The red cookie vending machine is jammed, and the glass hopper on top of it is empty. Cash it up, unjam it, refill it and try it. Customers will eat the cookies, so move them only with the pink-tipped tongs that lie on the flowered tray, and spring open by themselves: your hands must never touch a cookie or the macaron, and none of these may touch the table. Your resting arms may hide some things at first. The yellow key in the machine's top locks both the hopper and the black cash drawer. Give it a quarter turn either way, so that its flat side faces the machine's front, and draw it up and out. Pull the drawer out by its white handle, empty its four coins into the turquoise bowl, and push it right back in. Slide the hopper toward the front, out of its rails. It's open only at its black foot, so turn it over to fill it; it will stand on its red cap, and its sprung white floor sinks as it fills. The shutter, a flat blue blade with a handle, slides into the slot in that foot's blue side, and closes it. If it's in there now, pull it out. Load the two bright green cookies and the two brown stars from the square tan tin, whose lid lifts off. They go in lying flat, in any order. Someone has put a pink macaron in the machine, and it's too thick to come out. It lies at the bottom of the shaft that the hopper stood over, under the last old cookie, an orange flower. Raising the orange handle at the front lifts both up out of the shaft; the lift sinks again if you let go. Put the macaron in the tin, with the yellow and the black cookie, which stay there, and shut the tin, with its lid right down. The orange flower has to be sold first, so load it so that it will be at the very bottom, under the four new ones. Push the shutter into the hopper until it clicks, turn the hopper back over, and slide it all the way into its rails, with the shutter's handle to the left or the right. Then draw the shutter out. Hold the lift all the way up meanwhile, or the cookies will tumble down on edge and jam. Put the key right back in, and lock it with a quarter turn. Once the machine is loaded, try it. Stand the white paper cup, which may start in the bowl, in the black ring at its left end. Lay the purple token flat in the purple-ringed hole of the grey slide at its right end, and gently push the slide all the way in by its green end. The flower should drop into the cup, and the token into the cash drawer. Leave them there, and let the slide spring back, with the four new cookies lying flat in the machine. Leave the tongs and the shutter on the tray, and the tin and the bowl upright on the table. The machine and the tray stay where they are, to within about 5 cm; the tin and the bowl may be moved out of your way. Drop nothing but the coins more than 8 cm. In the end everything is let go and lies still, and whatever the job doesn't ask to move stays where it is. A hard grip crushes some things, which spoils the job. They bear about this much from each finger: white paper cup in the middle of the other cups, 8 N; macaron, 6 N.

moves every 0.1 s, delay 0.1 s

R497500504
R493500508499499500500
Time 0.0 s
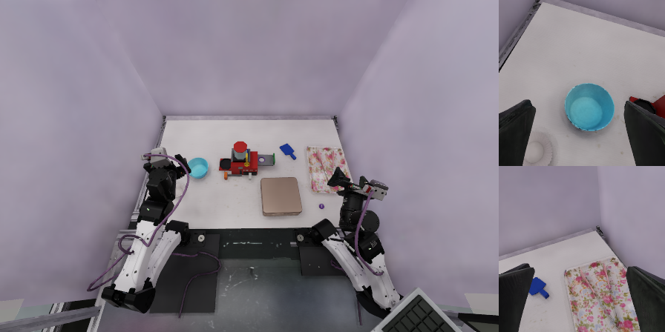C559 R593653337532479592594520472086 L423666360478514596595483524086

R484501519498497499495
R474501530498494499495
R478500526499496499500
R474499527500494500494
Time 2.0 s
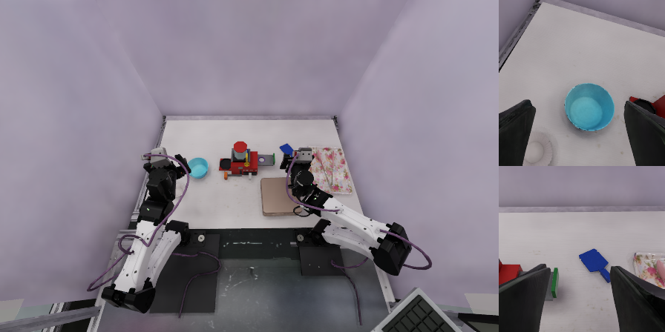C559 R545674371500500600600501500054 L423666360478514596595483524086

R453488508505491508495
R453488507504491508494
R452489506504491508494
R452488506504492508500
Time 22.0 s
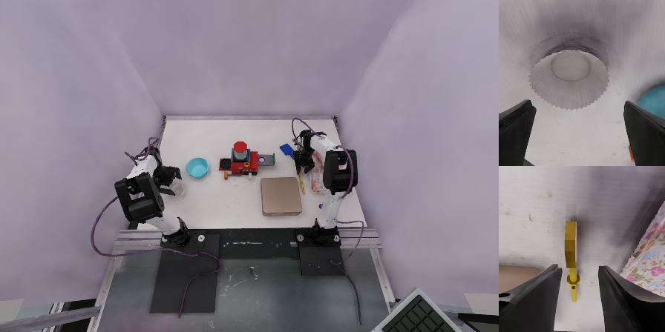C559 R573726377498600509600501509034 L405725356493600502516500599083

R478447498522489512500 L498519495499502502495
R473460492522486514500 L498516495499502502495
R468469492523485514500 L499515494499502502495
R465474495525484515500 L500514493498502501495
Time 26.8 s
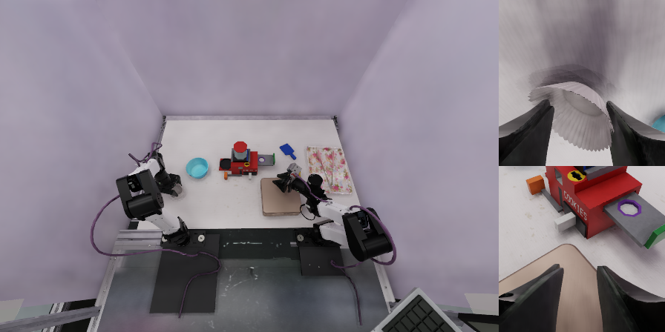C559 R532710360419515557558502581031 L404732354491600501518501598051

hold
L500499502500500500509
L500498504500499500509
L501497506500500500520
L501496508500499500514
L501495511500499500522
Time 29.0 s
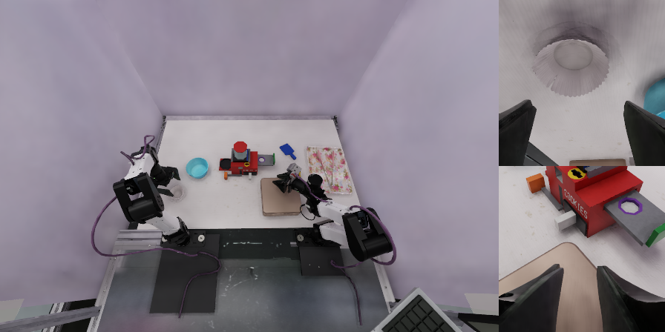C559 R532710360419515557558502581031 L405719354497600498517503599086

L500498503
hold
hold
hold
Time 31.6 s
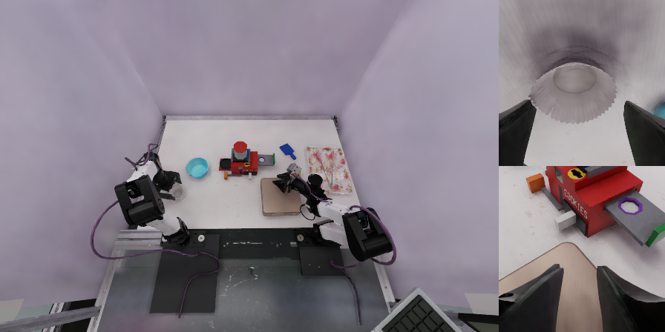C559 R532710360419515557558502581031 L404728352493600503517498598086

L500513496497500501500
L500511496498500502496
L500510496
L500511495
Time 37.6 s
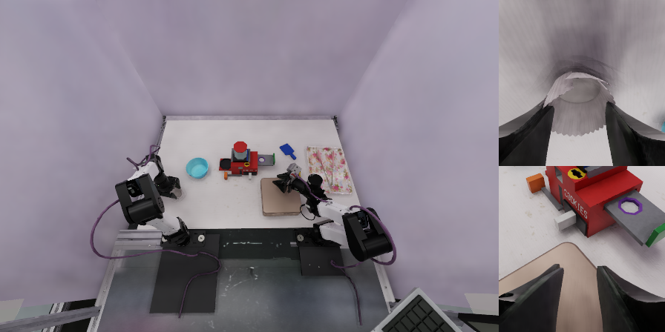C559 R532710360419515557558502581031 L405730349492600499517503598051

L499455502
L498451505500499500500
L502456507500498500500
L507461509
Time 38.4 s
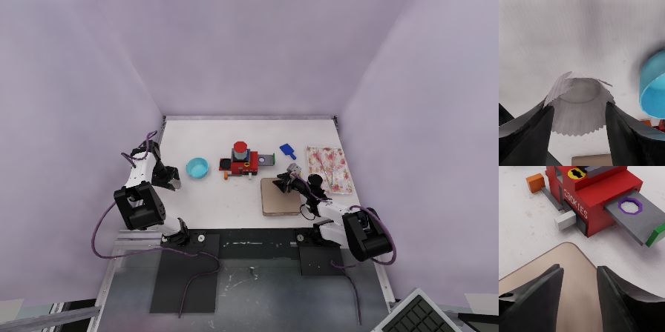C559 R532710360419515557558502581031 L411710355492600501520501598051

L528500530500494498500
L525499529500494499500
L529499532501495499500
L531499533501494499500
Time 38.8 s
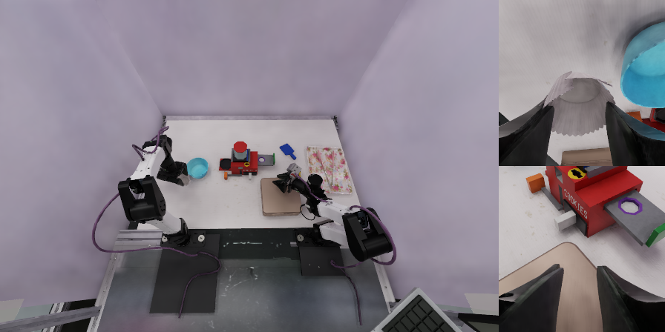C559 R532710360419515557558502581031 L419711361493600500519502598051

L527499530500495499500
L530500531500495498500
L531500531500495498500
L527500528500495499500
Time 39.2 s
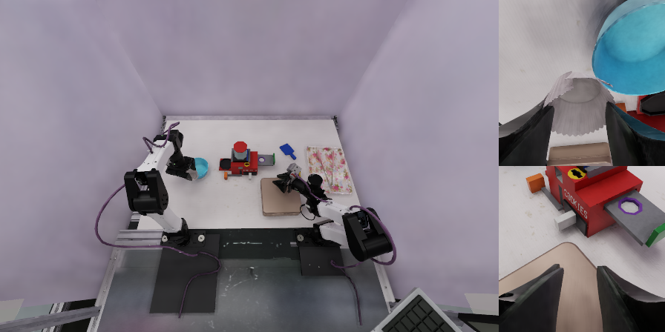C559 R532710360419515557558502581031 L428711368494600500519502598051

L532500530500496499500
L533501530499495499500
L528501527499495499500
L531502528499495498500
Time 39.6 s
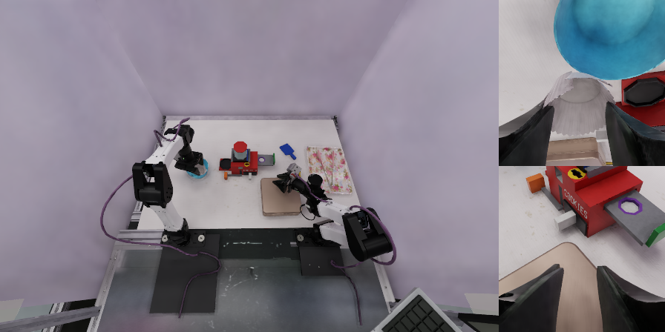C559 R532710360419515557558502581031 L438711376495600500520501598051

L533502528498495498500
L529501526499496499500
L533502528499496499500
L534503526498496499500
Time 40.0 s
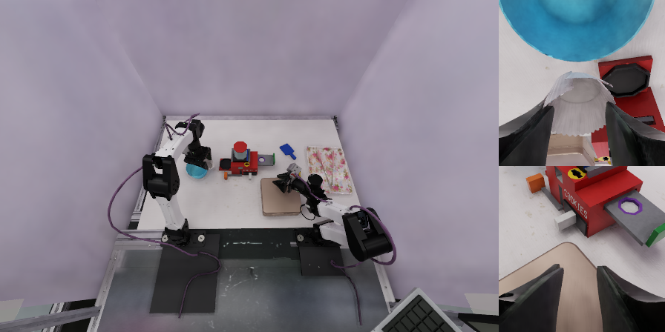C559 R532710360419515557558502581031 L447711383496600500519501598051

L528501524498496499500
L529504525499497499500
L527505521499497499500
L526505522499496499500
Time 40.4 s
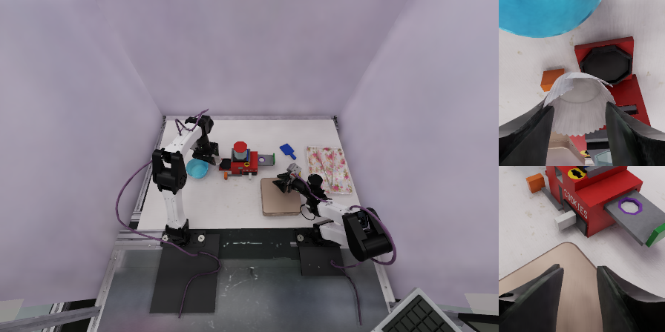C559 R532710360419515557558502581031 L455711390497600500519501598051

L521505518499497499500
L515510513499497499500
L510514509499497500500
L509515509
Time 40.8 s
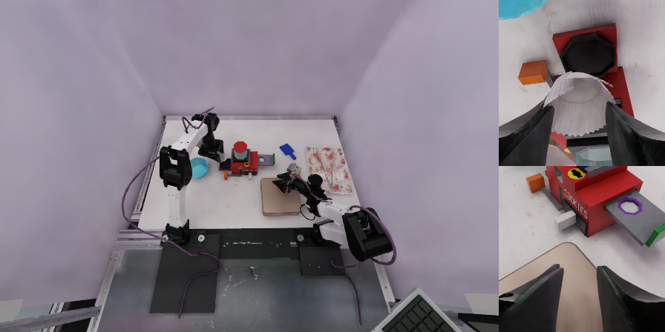C559 R532710360419515557558502581031 L459712394498600500519501598051

L510516510
L509516510
L507515510
L506514509
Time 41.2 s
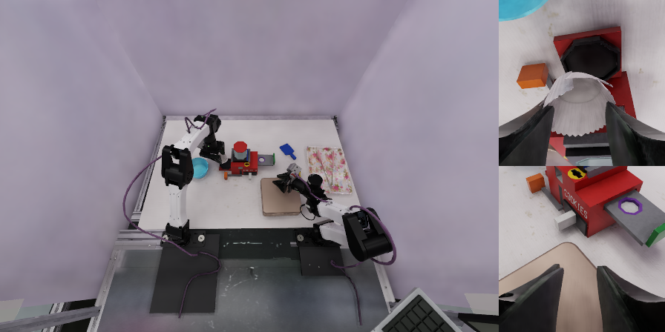C559 R532710360419515557558502581031 L460716394497600498519503598051

L505515507
L504516504
L504514504
L505509505
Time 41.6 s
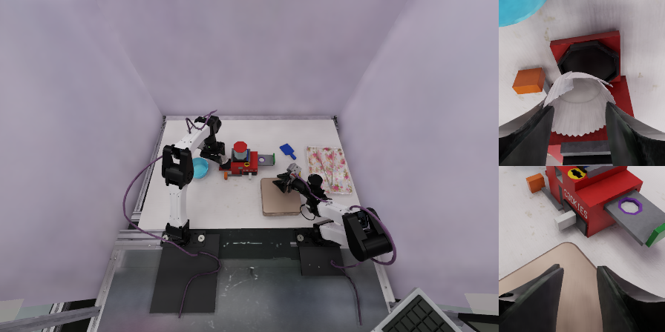C559 R532710360419515557558502581031 L460718394497600498519503598051

L505507506
L505506505
L505506505
L504506504
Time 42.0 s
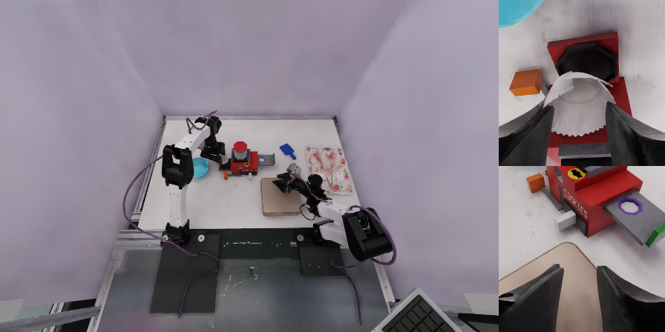C559 R532710360419515557558502581031 L461718395497600499518501598051

L502506503
L501506502
L500504501
hold
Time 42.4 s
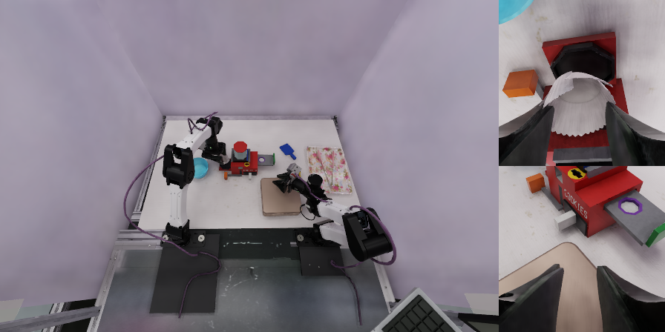C559 R532710360419515557558502581031 L462720395497600499517501599051

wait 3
L502504502500501501500
L505509504500501502500
L507515505501501503500
L509518507502501503500
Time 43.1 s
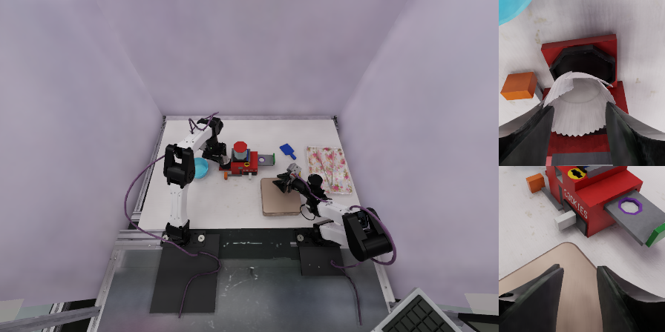C559 R532710360419515557558502581031 L463723395497600497517503598051

L507516507503501502500
L504515505
L501515502
L499514501500500502500
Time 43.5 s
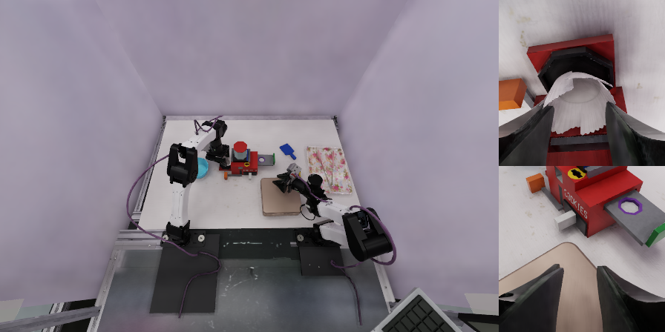C559 R532710360419515557558502581031 L465727396496600499518502598051

L499510501500500502508
L499506501500500502508
L498503500500500502516
L498501500500500502511
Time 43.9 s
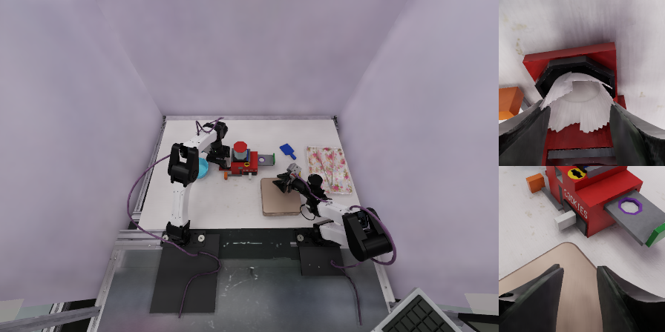C559 R532710360419515557558502581031 L466729396496600499518502598061

L498502500500500502508
L498501500
L498501500
hold
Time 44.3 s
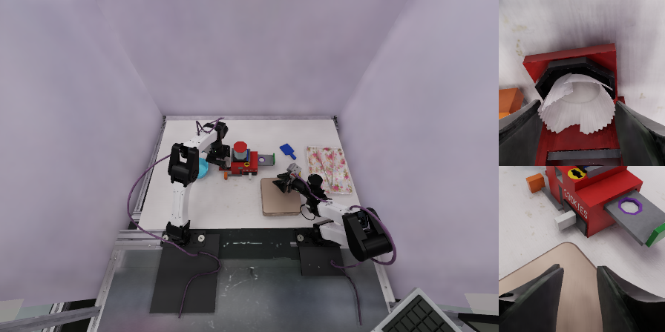C559 R532710360419515557558502581031 L465729396495600499519502598068

L499500500500500501510
L499500500500500500510
L500500499500500500508
hold
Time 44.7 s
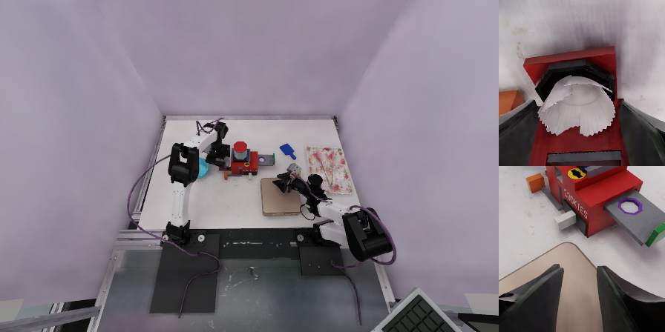C559 R532710360419515557558502581031 L465729396494600499518502598078

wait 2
L499494498
L499489496498500500500
L499479496
L499468497
L500463500
L501463501
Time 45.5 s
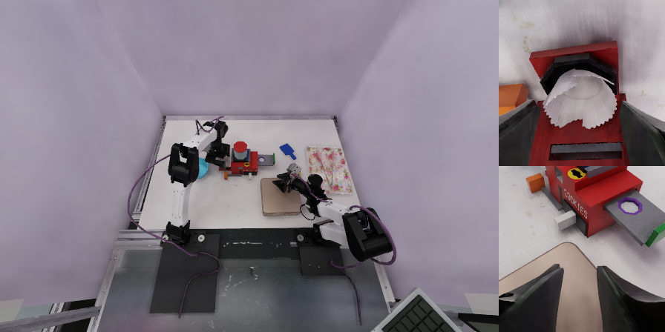C559 R532710360419515557558502581031 L465725396494600498518503598078

L500470500501500499500
L500476500
L500483498
L500485499
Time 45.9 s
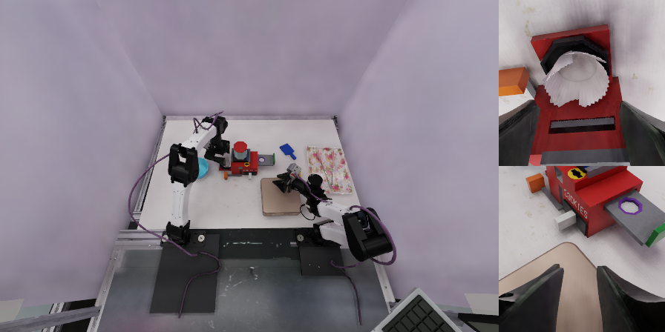C559 R532710360419515557558502581031 L465720396493600498518504598078

L501486501
L501486501
L501487502
L501487502
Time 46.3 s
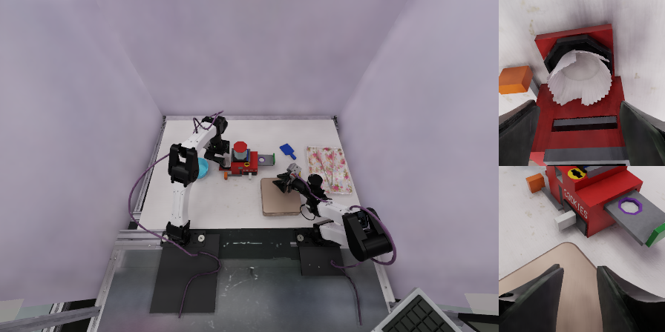C559 R532710360419515557558502581031 L465720396493600497518504598078

L501488502
L501490501
L500493500
L500494500
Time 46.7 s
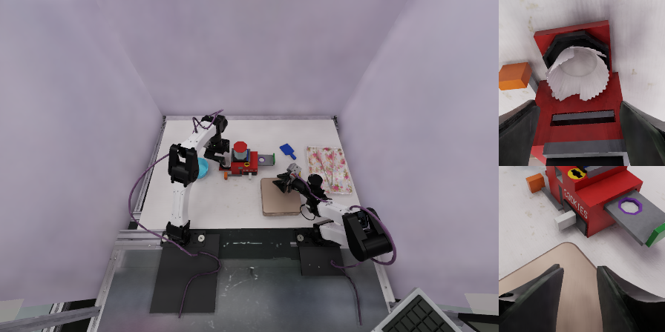C559 R532710360419515557558502581031 L465718396494600498518503598078

L500495500
L501495501
L500496501
L500498500
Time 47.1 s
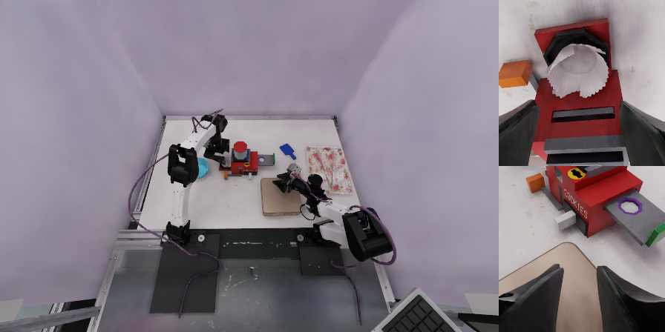C559 R532710360420515557558502581031 L465717397494600499518502598078

hold
hold
hold
hold
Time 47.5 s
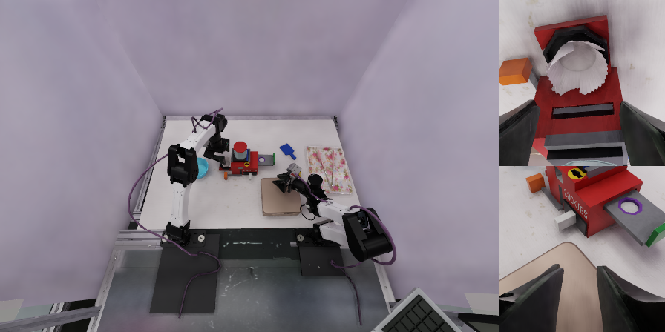C559 R532710360420515557558502581031 L465717397495600499518502598078

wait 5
L498495498504502501500
L495489495508504501500
L490489484511507503500
L486489479514510505500
L484496473515513508496
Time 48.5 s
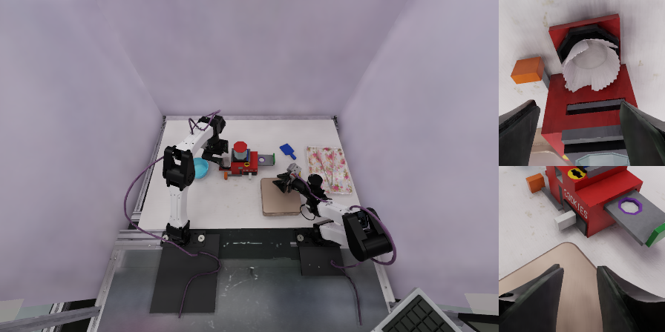C559 R532710360420515557558502581031 L462713390494600504521498598078

L485502471515515510500
L489507479512514509500
L491509479513515510500
L491509478513516511500
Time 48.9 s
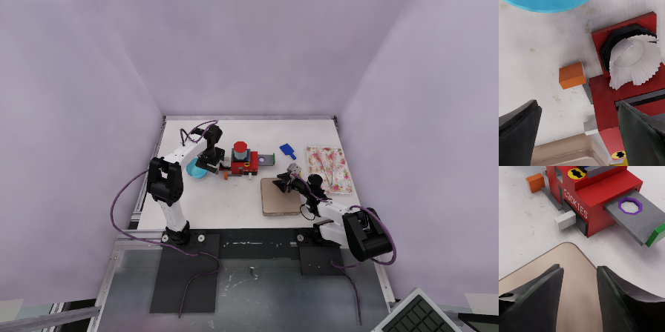C559 R532710360420515557558502581031 L458712379489598515533489594075

L492510482511513510500
L496507484512515511493
L499507488514516512493
L502511484514518515491
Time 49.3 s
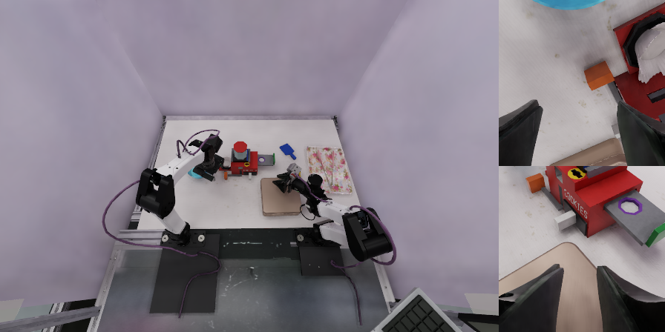C559 R532710360420515557558502581031 L457713369484595526546484587069

L506510484515520515500
L511506492517520515494
L512506496517519515500
L514505498518519516494
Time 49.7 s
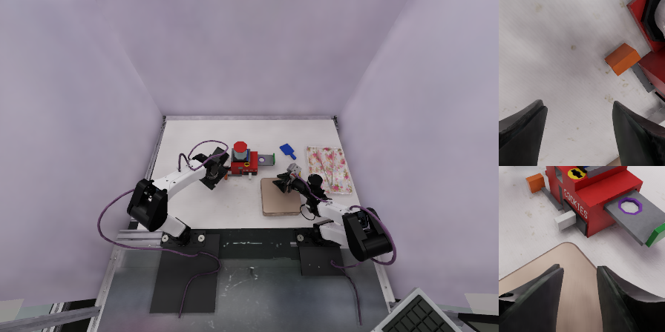C559 R532710360420515557558502581031 L461715361481589540565481573062

L515504499518519515500
L515503499519519515494
L515502499519519515500
L517501500520519515494
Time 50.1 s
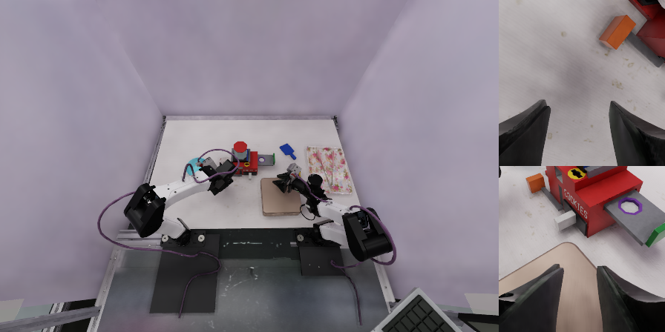C559 R532710360420515557558502581031 L467716356481581556581481555056

L519501501520519515500
L523500506520519514494
L527498510520519513500
L535498518520518513494
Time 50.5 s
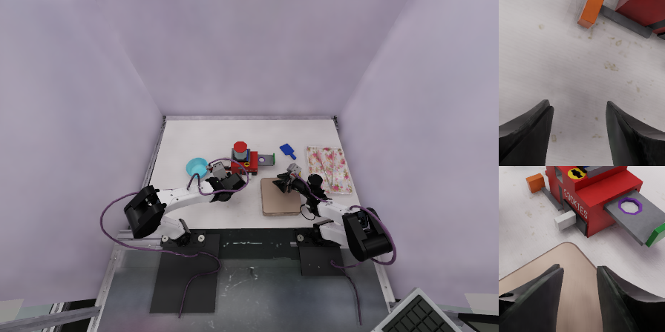C559 R532710360420515557558502581031 L475716353487570571593483533050

L541500523520518514500
L531503521515513512500
L534500526515511510500
L537494529514510507500
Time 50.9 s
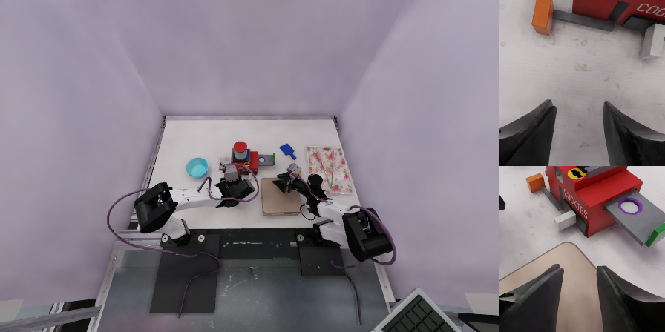C559 R532710360420515557558502581031 L484718356493560579598491516047

L541494530514510506500
L535494524512508505500
L531494522511507504495
L527494520510505503495
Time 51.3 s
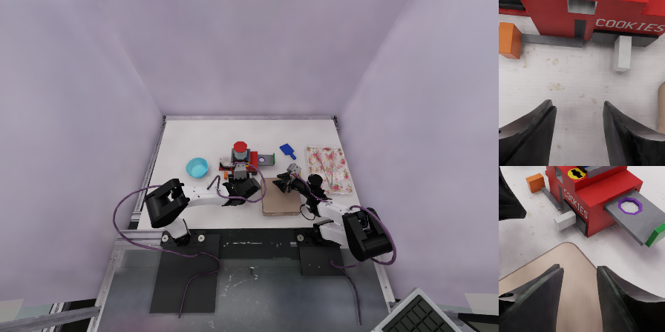C559 R532710360420515557558502581031 L492718361498554584600495506046

L526496520509504503500
L524498518508503503500
L521498516507503502500
L519498514507502502500
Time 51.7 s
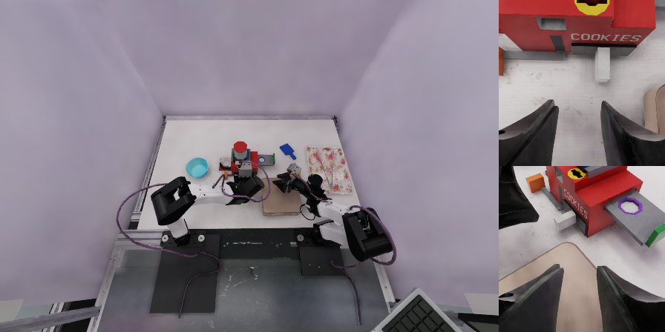C559 R532710360420515557558502581031 L497718364500551586600498501043

L516497512507501501500
L516499512506501501500
L516500512506501501500
L516501512505501501500
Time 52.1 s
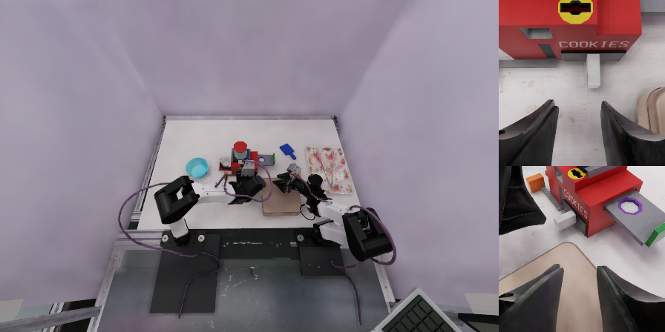C559 R532710360420515557558502581031 L500717365502550587600499499043

L514501510505500501500
L512500509505499500500
L510499508504499500500
L509499508504499500500
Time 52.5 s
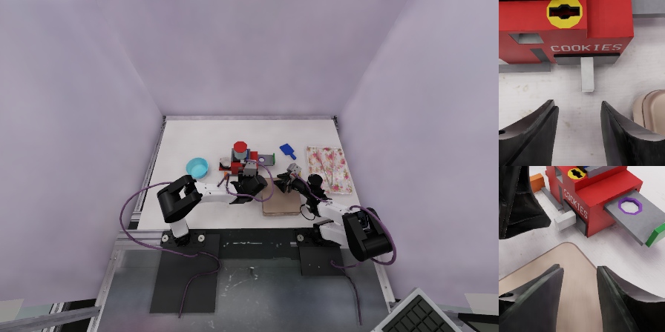C559 R532710360420515557558502581031 L501718366502549587600500498043

L509499507504499500500
L508500507504499500500
L507500506504499500500
L505499504503499500500
